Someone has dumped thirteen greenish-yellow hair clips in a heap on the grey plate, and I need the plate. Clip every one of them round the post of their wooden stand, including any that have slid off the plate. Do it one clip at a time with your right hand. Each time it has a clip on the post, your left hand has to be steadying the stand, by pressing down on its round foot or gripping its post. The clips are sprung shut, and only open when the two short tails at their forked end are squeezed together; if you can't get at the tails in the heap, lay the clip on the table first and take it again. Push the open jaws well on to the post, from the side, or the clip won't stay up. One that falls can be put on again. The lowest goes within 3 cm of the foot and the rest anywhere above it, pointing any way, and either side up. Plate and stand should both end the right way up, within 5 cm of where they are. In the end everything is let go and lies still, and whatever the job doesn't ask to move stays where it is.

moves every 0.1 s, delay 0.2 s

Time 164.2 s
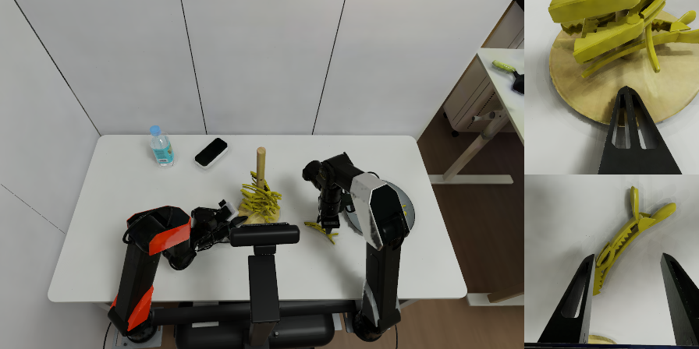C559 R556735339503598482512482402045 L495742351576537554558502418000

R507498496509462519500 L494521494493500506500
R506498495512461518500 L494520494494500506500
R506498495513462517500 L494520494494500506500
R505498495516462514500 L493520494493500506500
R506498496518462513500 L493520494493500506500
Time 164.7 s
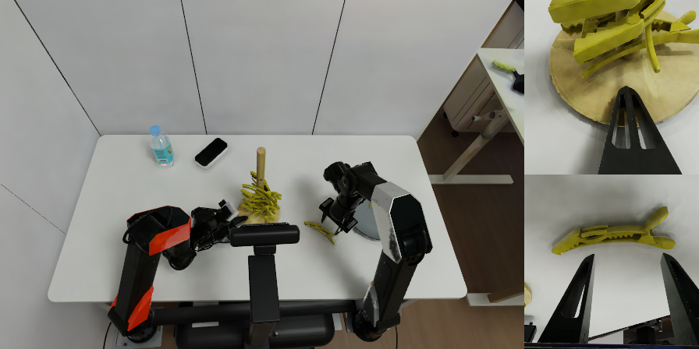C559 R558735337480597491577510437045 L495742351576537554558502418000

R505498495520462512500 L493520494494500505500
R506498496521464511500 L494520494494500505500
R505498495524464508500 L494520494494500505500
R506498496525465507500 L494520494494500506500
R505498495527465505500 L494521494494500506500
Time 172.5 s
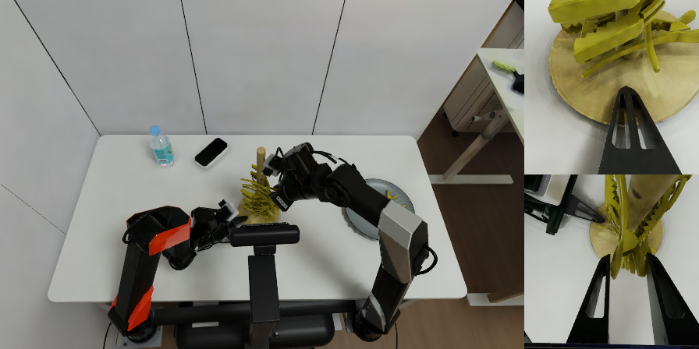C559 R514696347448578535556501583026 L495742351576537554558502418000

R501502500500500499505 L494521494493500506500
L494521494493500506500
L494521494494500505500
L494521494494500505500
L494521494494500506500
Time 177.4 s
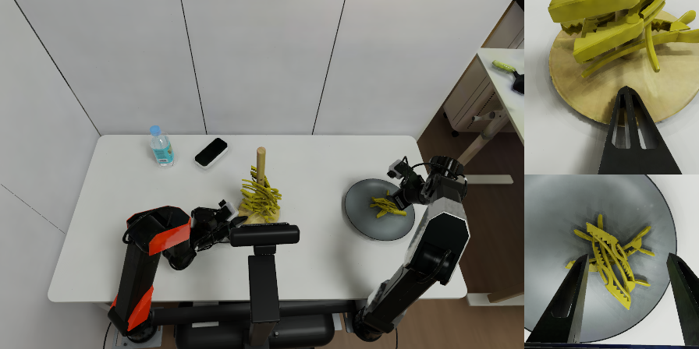C559 R607721361478586547570480569049 L495742351576537554558502418000

R489520508487459488489 L494520494493500505500
R490518506489464490486 L494520494493500505500
R490515506490469491491 L494520494494500506500
R493511504493477494492 L494520494494500506500
R494508504495484496500 L494520494494500506500
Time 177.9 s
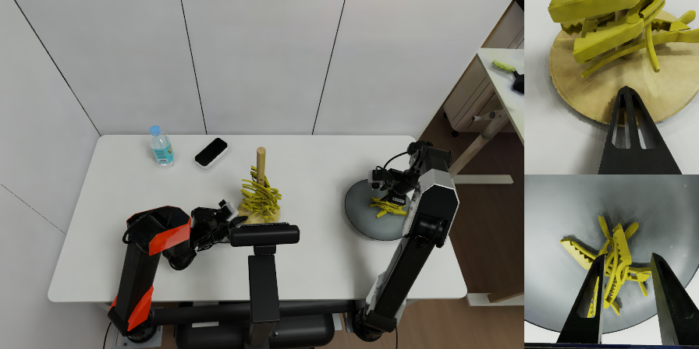C559 R603730364479597511507490599027 L495742351576537554558502418000

R498504501497492498500 L494520494494500505500
R498501501499497499500 L494520494494500505500
L493520495494500506500
L494521494494500506500
L494521494493500506500
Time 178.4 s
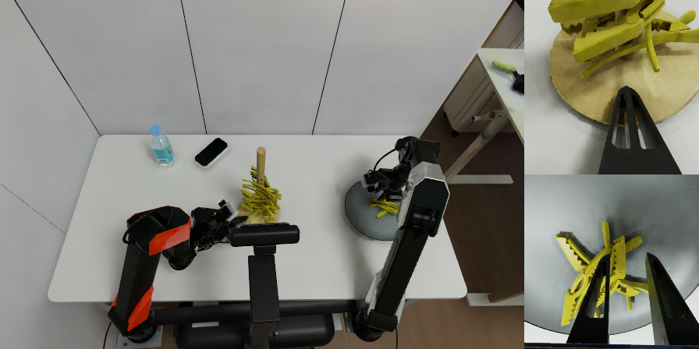C559 R601732365482598504493494600023 L495742351576537554558502418000

L494521494493500506500
L494520494494500506500
L494520494494500505500
L494520494494500505500
R501507497500500499500 L494520494494500506500
R501514495501500497500 L494520494494500506500
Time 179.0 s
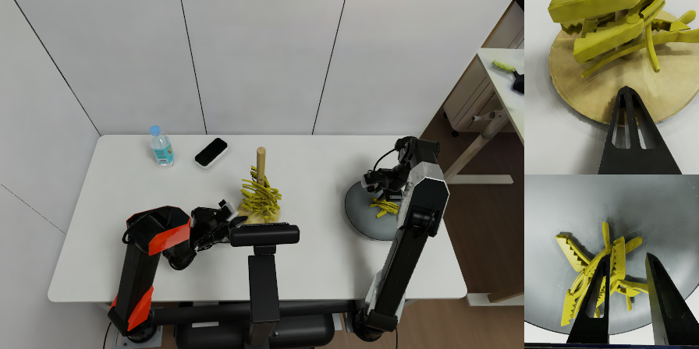C559 R601732365482598504493494600023 L495742351576537554558502418000

R500516496 L493520495494500505500
R499514497 L493520495494500505500
R500508499 L494520494494500505500
R500504499 L494521494494500506500
R500501500500500500477 L494521494494500506500
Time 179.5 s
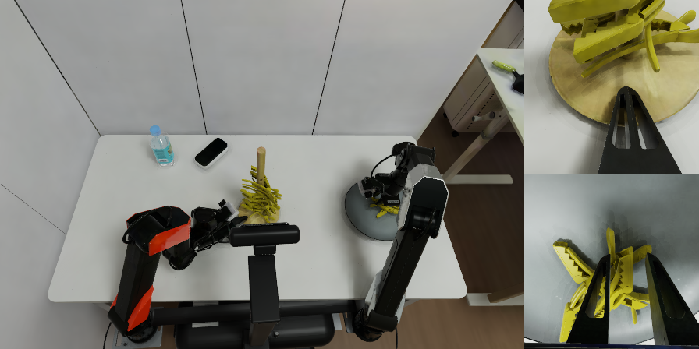C559 R601738363484599505492494600023 L495742351576537554558502418000

R500501500500500500477 L494521494494500505500
R500501500500500500489 L494521494494500505500
R500500500500500500491 L494522494493500506500
R500500500500500500491 L494521494493500506500
R500500500500500500491 L494521494493500506500
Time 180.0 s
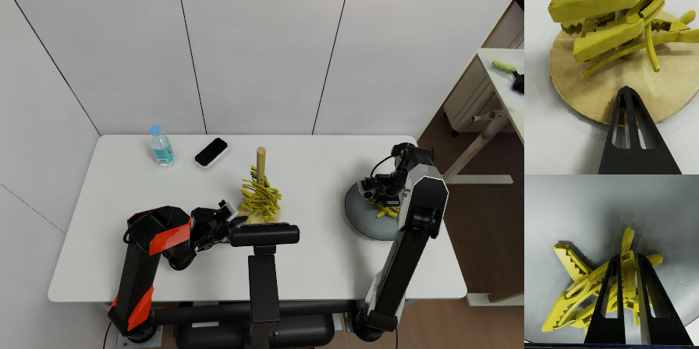C559 R601738364484599505492494600009 L495742351576537554558502418000

L494521494494500506500
L494521494494500506500
L494520494494500506500
L493520494493500506500
L493520495493500506500
L493520494494500505500
L494520494494500505500
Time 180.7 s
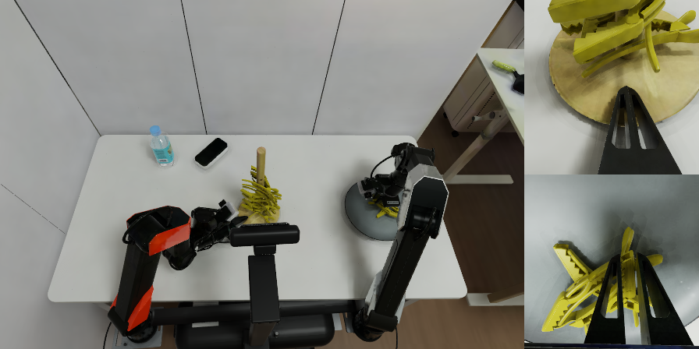C559 R601738364484599505492494600009 L495742351575537554558502418000

L494520494494500505500
L494521494494500506500
L494521494494500506500
R500486500 L494521494494500505500
R500473500 L494521494494500505500
R489466497501500499491 L494521494494500506500
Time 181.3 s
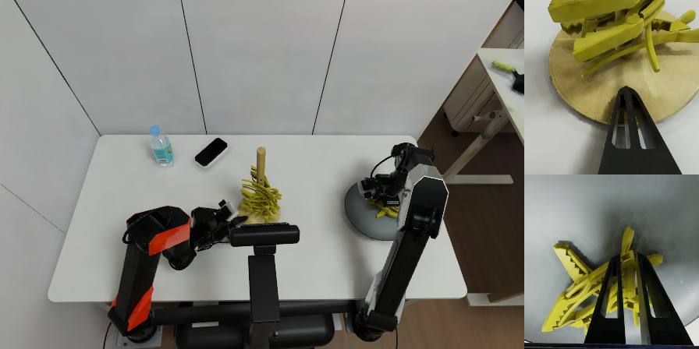C559 R601738363484599504492494600009 L495742351576537554558502418000

R477466491501499498491 L494522494493500506500
R456482482500497497491 L494521494493500506500
R444497477499496497491 L494521494493500506500
R437507471498495497491 L494521494494500506500
R438509470498495497491 L494520494494500506500
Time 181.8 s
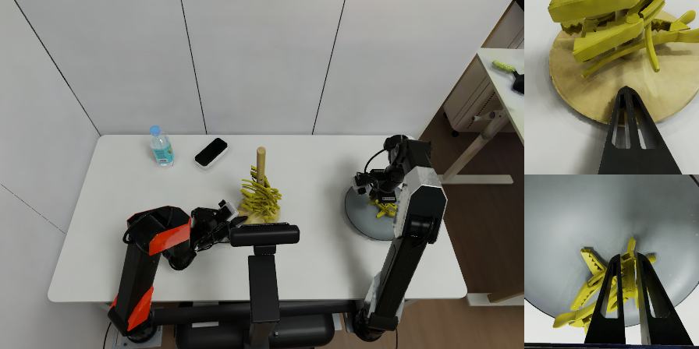C559 R587727358487599504491495600009 L495742351576537554558502418000

R438508470498494497491 L493520494494500506500
R438508471498494497491 L493520495494500506500
R441510473499494497491 L494520495494500506500
R444511473499494497491 L494520494493500506500
R461518481499496498491 L494520494493500505500
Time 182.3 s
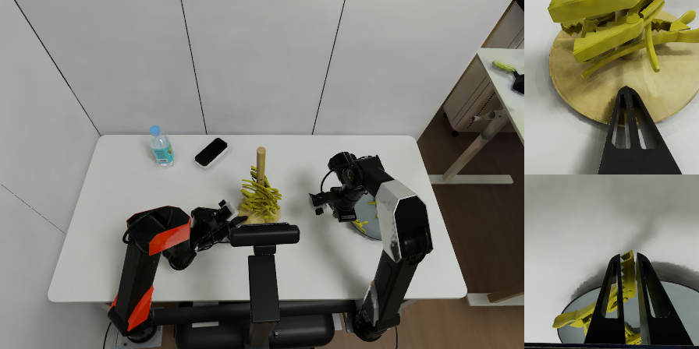C559 R559731344493600500487499599009 L495742351576537554558502418000

R477526489499496499491 L494520494494500505500
R493528495 L494520494494500505500
R498524496 L494520494494500505500
R500513498499500499537 L494520494494500506500
R501505499500501499537 L494520494494500506500
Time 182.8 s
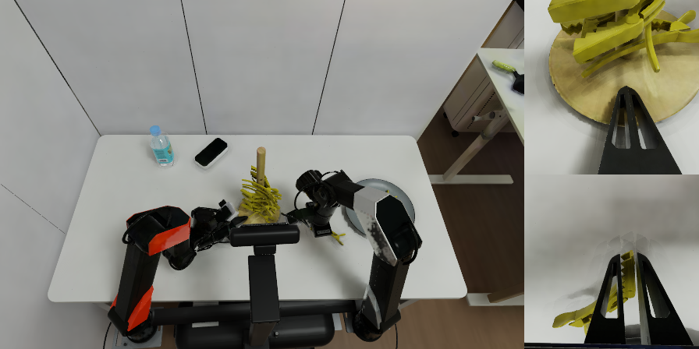C559 R548741339495600500482499598009 L495742351576537554558502418000

R500501500500501500529 L494520494494500505500
R500501499500500500509 L494520494494500505500
L494520494494500506500
L494521494494500506500
L494521494494500505500
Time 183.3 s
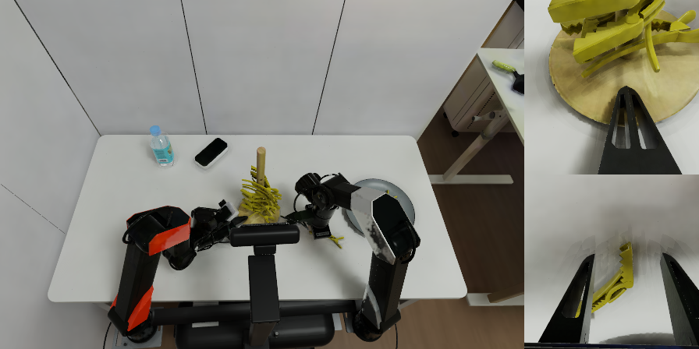C559 R548742339496600499483500599045 L495742351576537554558502418000

L493521495494500505500
L493521494494500506500
L494521494493500506500
L494521494493500506500
L494521494493500506500
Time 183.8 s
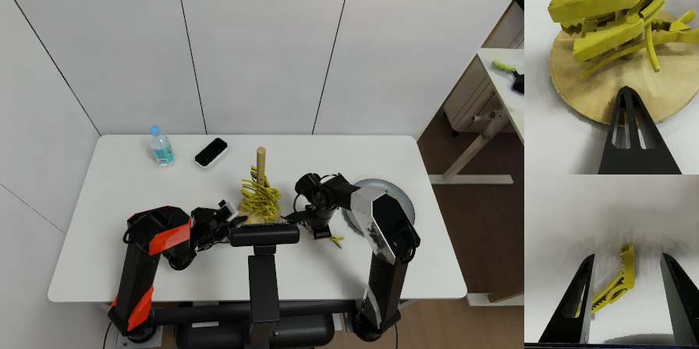C559 R548743339496600499483500599045 L495742351576537554558502418000

L494520494494500506500
L494520494494500506500
L494520494494500505500
R503486499500501503500 L494520494494500505500
R507473498500503506500 L494520494494500506500
R526479495501511521500 L494520494494500506500
R542494492501517534500 L494520494493500506500
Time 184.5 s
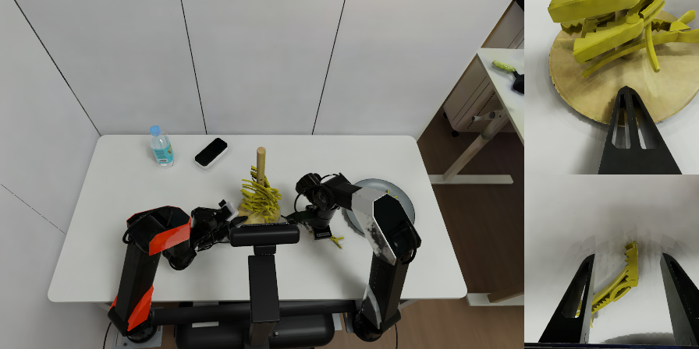C559 R549739338493600498484501599045 L495742351576537554558502418000

R554505488499520532500 L493520495493500505500
R548507489499519528500 L493520495494500505500
R535506492499515520500 L494520494494500506500
R527505495499512513500 L494520494494500506500
R513503497499506507500 L494521494494500505500
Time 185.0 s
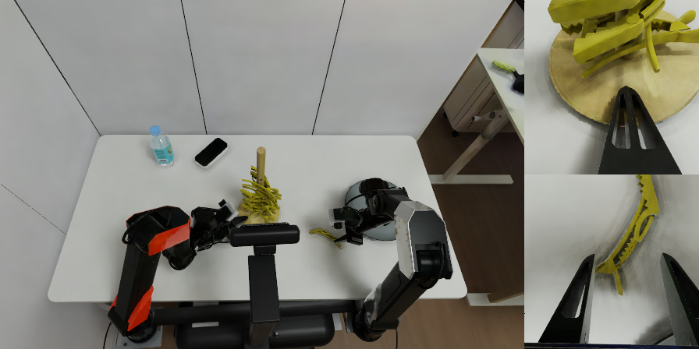C559 R567738334444583506508498600045 L495742351576537554558502418000

R506502498498503502500 L494521494494500505500
L494521494494500505500
L494521494494500506500
L494521494494500506500
L494521494493500506500
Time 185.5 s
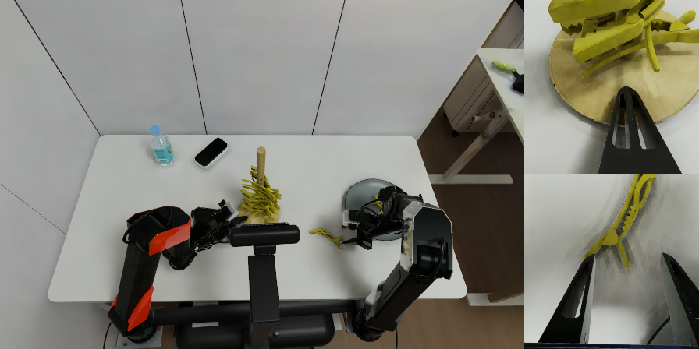C559 R570739333440579509513499599045 L495742351576537554558502418000

L493521495493500506500
L493521494494500506500
L494520494494500505500
L494520494494500505500
R498502498501506503500 L494521494494500506500
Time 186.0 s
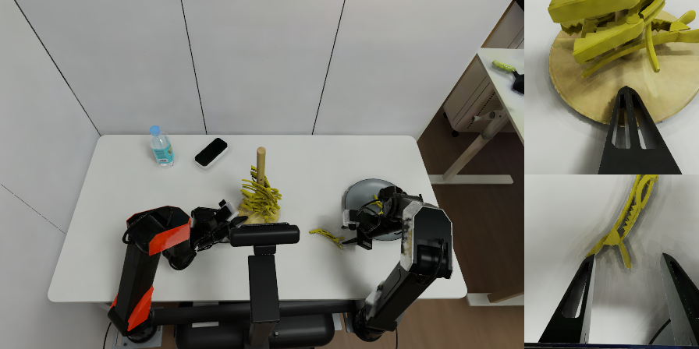C559 R570739333440579508513500599045 L495742351576537554558502418000

R495504495502512507500 L494521494494500506500
R494506490502515508500 L494521494493500506500
R494508489502515507500 L494521494493500506500
R496512492501509504500 L494521494494500506500
R499515495500503501500 L493521494494500505500
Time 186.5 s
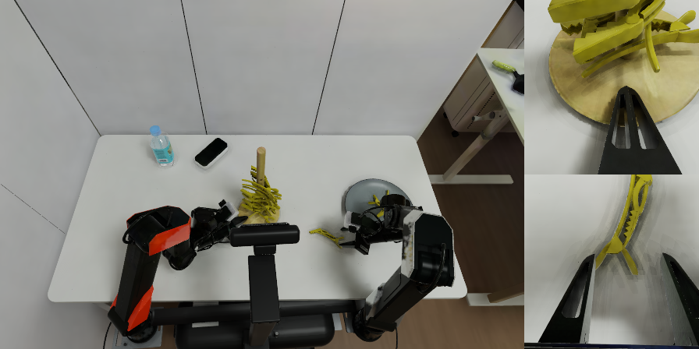C559 R568740332435574520529500596045 L495742351576537554558502418000

R500510498 L493520494494500505500
R499504499 L494521494494500506500
R500501499500500501460 L494521494494500506500
R500501499500500500460 L494521494493500506500
R500501499499500500468 L493521494493500506500
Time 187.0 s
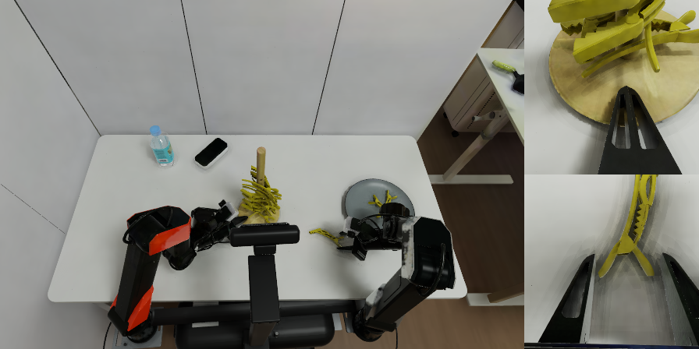C559 R567744331435572524534499594032 L495742351576537554558502418000

R499501499500500500477 L494521494494500506500
R500501499500500500477 L494521494494500505500
R500501499500500500477 L494521494494500505500
L494521494494500506500
L494521494493500506500
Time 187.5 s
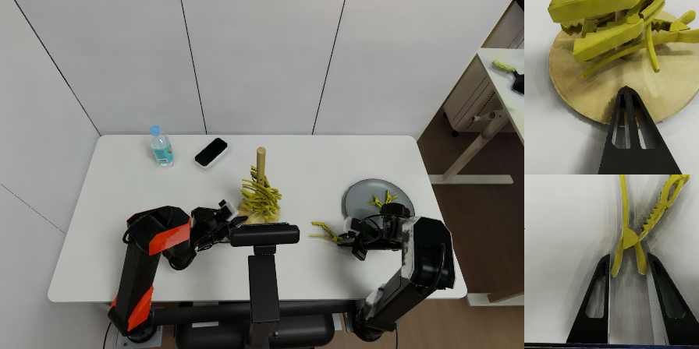C559 R567744331434571524534499594023 L495742351576537554558502418000

L494521494493500506500
L494521494494500506500
L494521494494500506500
L493520494493500506500
L493520494493500506500
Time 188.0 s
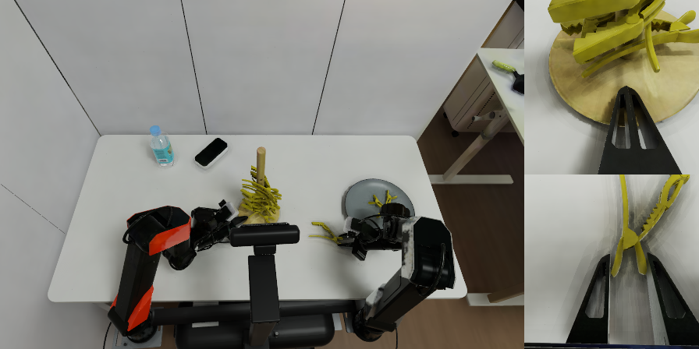C559 R567744331434571524534499594023 L495742351576537554558502418000

L494520494494500505500
L494520494494500505500
L494520494494500505500
L494520494494500506500
L494521494494500506500
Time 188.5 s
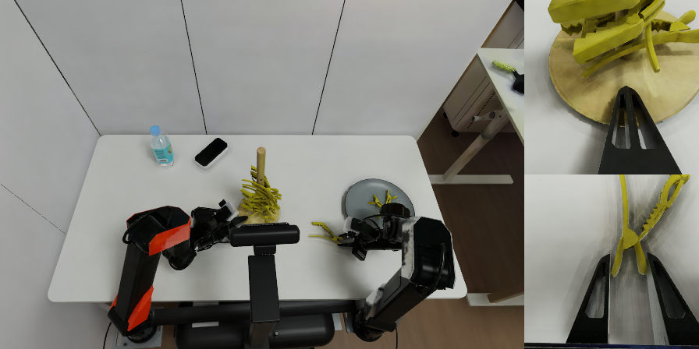C559 R567744331434571524534499594023 L495742351576537554558502418000

R500487499 L494521494494500506500
R500473499 L493521494494500505500
R500459503 L493521494494500505500
R501453505503500500490 L494521494493500506500
R493448506503502500490 L494522494493500506500
R486446507504504499490 L494521494493500506500
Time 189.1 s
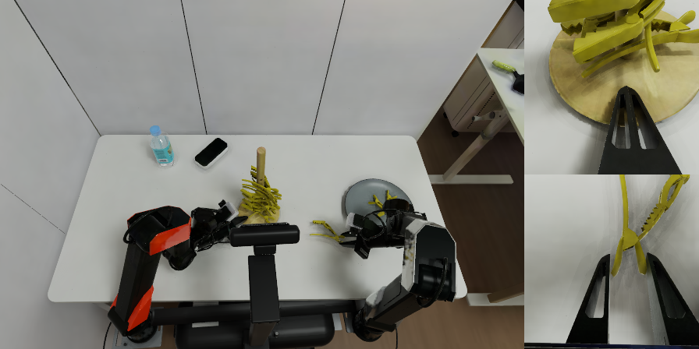C559 R567735329434572521534503594023 L495742351576537554558502418000

R470445507505505499490 L494521494494500506500
R459445507505507500490 L494521494494500506500
R452444506506506500490 L494521494494500506500
R451444505506505501490 L493521494493500506500
R449445505506504501490 L493521494493500506500
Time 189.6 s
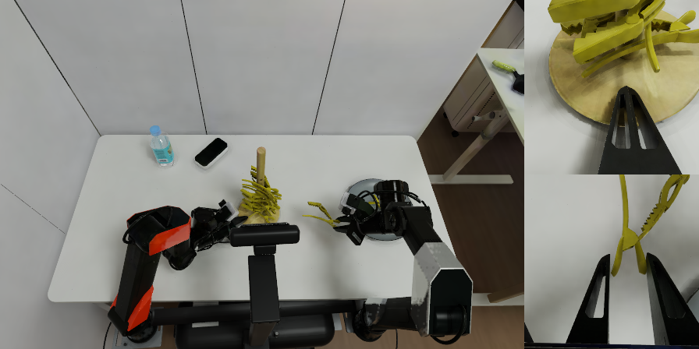C559 R554709332441574532550502587023 L495742351576537554558502418000

R449448506505504501490 L494521494494500506500
R451467510503501502490 L494520494494500505500
R455484515502498502490 L494520494494500505500
R468498515 L494521494494500506500
R476500513 L494521494494500506500
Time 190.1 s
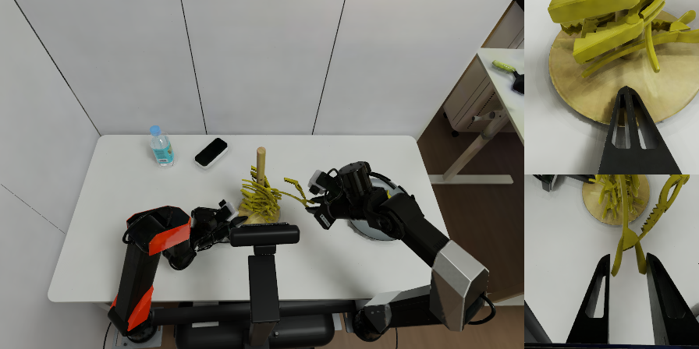C559 R533692337444572541557498582023 L495742351576537554558502418000

R488499507 L493521494493500506500
R494496503 L493521494493500506500
R498495500 L494521494494500506500
R499495500 L494521494494500505500
R499496500 L494521494494500505500
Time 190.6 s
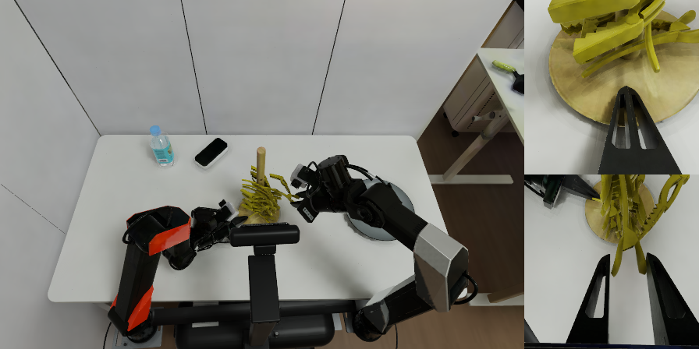C559 R528693340444573540556498583023 L495742351576537554558502418000

R499496500 L494521494494500506500
R499496500 L494521494493500506500
R499497500 L494521494493500506500
L494521494494500506500
L494520494494500506500
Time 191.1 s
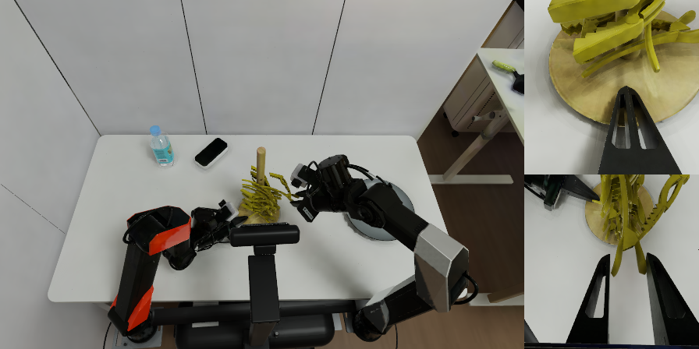C559 R528692340443572540556498583023 L495742351576537554558502418000

L493520494493500506500
L493520494494500506500
L494520494494500505500
L494520494494500505500
R489498505497500501490 L494520494494500505500
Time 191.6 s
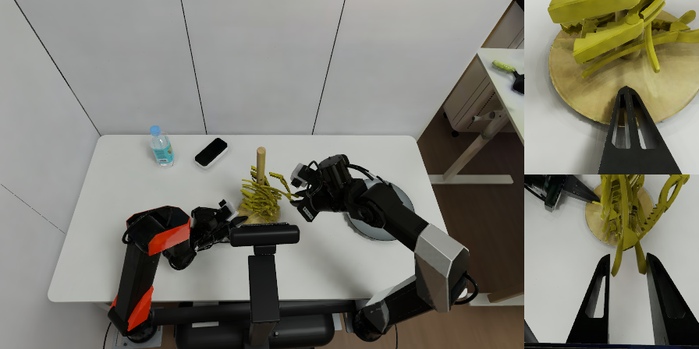C559 R527692340443572540556498583023 L495742351576537554558502418000

R478496510494500501490 L494520494494500506500
R472499513495500500490 L494521494494500506500
R472504513 L494521494494500505500
R478503512 L493521494494500505500
R483503511 L493521494494500506500
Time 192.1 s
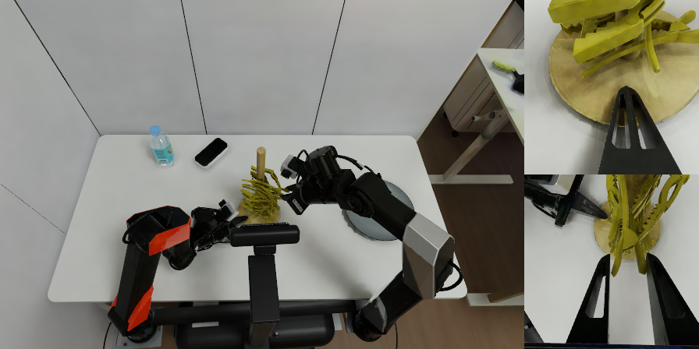C559 R518690344441572537557503582023 L495742351576537554558502418000

R492503507 L494521494493500506500
R497503502 L494521494493500506500
R500503500500500499526 L494521494493500506500
R500502500500500499526 L494521494494500506500
R501502500500500499522 L494520494494500506500
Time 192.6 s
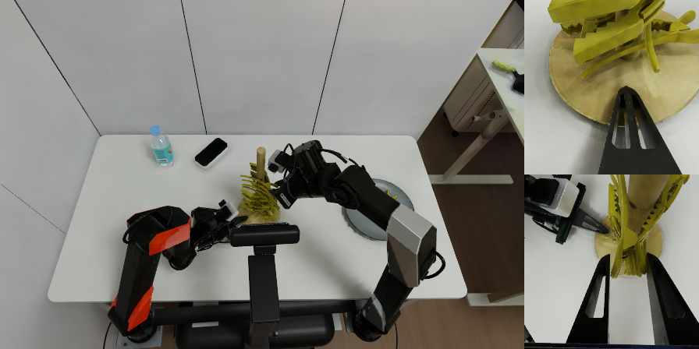C559 R514690347442572537556503583025 L495742351576537554558502418000

R501503500499500499505 L494520494494500506500
R501502500 L493520494493500506500
L493520494494500505500
L493520494494500505500
L494520494494500505500
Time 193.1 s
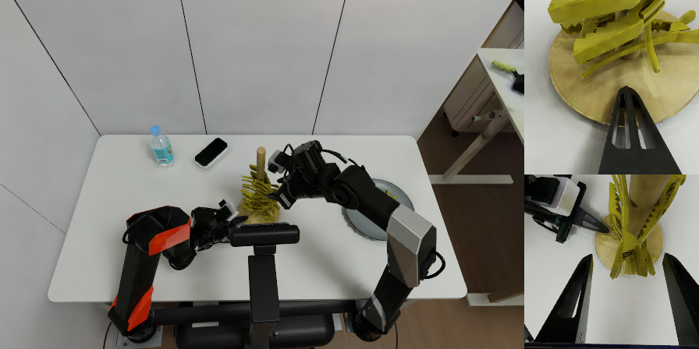C559 R514690347442573537556503583048 L495742351576537554558502418000

L494520494494500506500
L494520494494500506500
L494521494493500506500
L494521494494500506500
L494520494494500505500
L493521494494500505500
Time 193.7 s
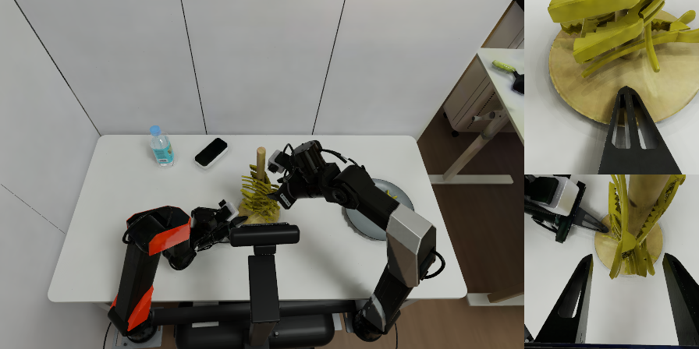C559 R514691347442573537556503582048 L495742351576537554558502418000

L493521495494500506500
L494521494493500506500
L494521494493500506500
L494521494494500506500
L494520494494500506500
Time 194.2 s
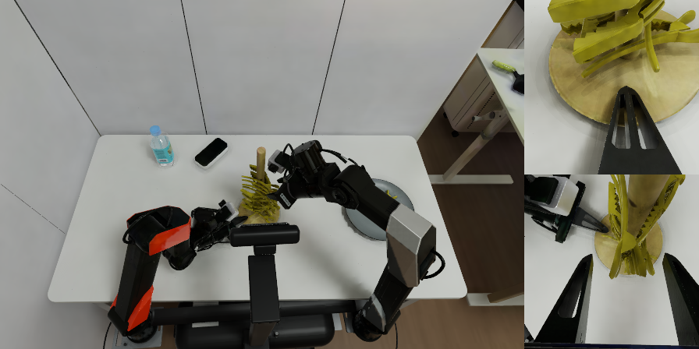C559 R514691347442573537556503582048 L495742351576537554558502418000

R510494492500502500500 L494520494494500505500
R520488485500504500500 L494520494494500505500
R537493489500520502500 L494520494494500506500
R548501498499535504500 L494521494494500506500
R552511501498541504507 L493521494493500506500
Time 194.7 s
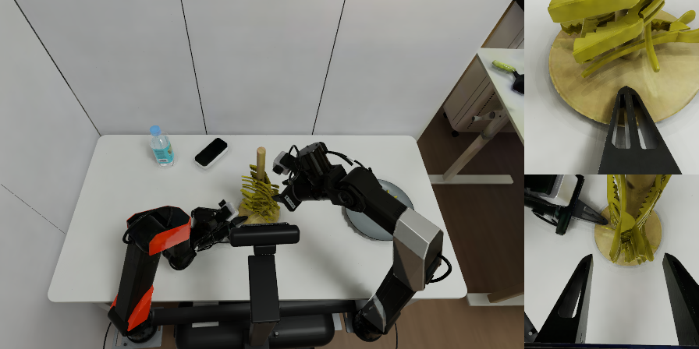C559 R521688344447573543567504574048 L495742351576537554558502418000

R551513503498542504507 L493521495493500506500
R550514503498541504508 L494520494494500506500
R550514504498541504505 L494520494494500505500
R551514504498542503506 L494520494494500505500
R552514504497542503500 L494520494494500505500
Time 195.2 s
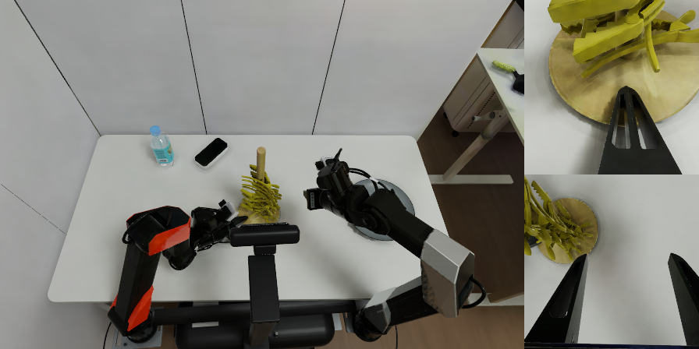C559 R546694347484572567599514508058 L495742351576537554558502418000

R551515504497542503506 L494520494494500506500
R551515505497543503500 L494521494494500506500
R551515505496543503506 L494521494494500505500
R551514506496543503500 L493521494494500505500
R552513506496543503506 L493521494494500506500
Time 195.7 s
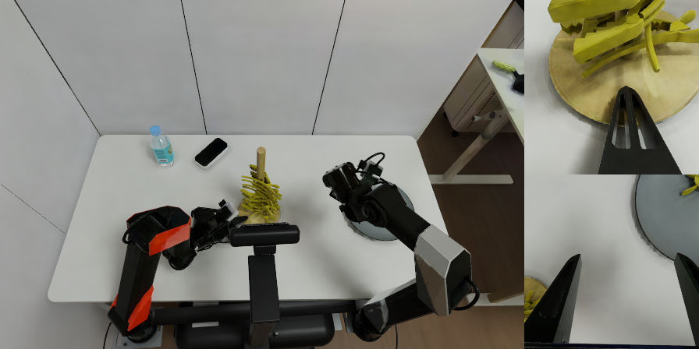C559 R569700349525575561580519443066 L495742351576537554558502418000

R552514505497543503500 L494521494493500506500
R551513505497543503506 L494521494493500506500
R550513505496543503500 L494521494493500506500
R543512505497537503500 L494521494494500506500
R537511505497531503500 L494520494494500506500
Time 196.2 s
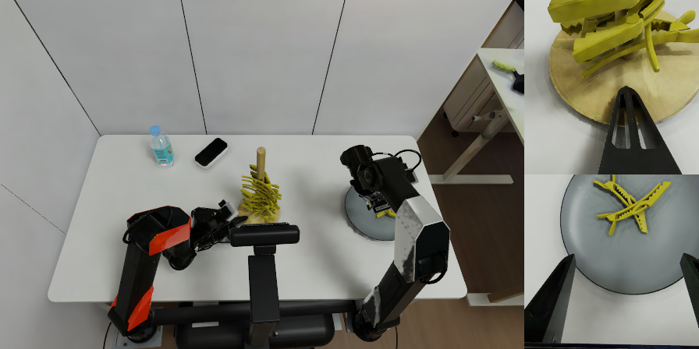C559 R596707351555581521510519402076 L495742351576537554558502418000

R526507503498522502500 L494520494494500506500
R519504503499516501500 L493520494493500506500
R509503502500508501500 L493520494493500506500
R504501501 L494520494494500505500
L494520494494500505500
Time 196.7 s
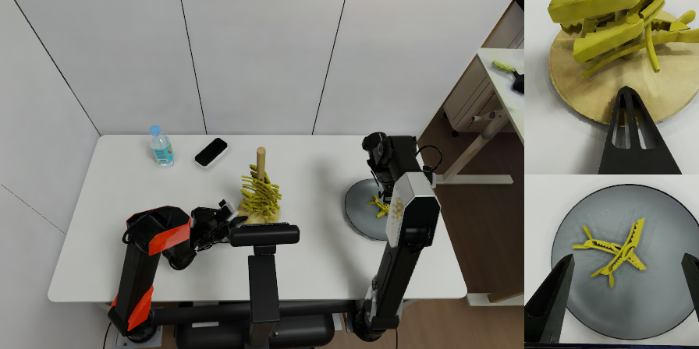C559 R608710353556583498475515404076 L495742351576537554558502418000

L494520494494500505500
L494520494494500506500
L494520494494500506500
L494521494494500505500
L493521494494500505500
R501510501500506506490 L494521494494500506500
R501521502500513512490 L494521494493500506500
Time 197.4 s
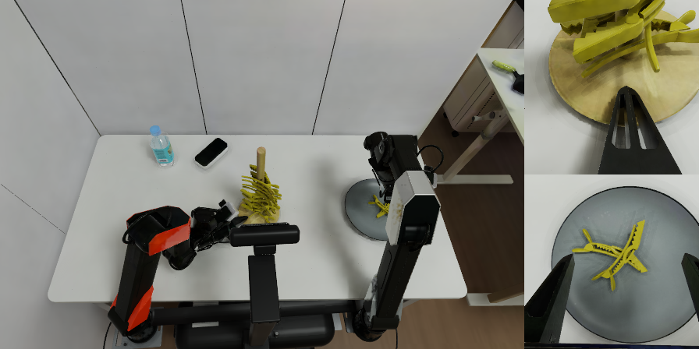C559 R608710353556583498474515405076 L495742351576537554558502418000

R505534502499520517472 L494521494493500506500
R506542503499524521477 L494521494494500506500
R508542502499523519472 L494520494494500506500
R508541501498519516483 L493520494494500506500
R504535499498511510490 L493520495494500505500
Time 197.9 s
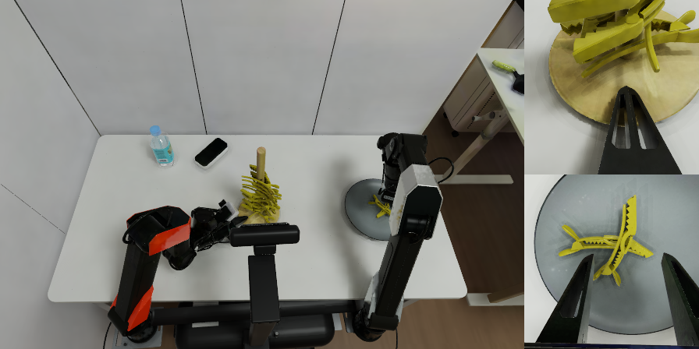C559 R609725354525596487443504418039 L495742351576537554558502418000

R503530498498504504500 L494520494493500505500
R500523497 L494520494493500506500
R499520498 L494520494494500506500
R499512498 L494520494494500505500
R499505498 L494520494494500505500
